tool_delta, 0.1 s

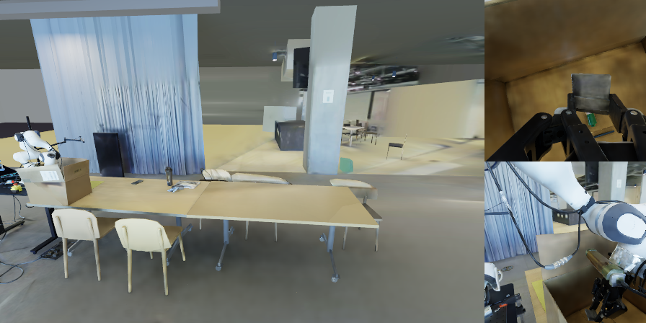R -2184 908 2411, -45 88 15, 35 2 94, 37. Camera 1130, 0 27 96, 100 0 0

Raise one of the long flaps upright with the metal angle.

R479487569514504471463
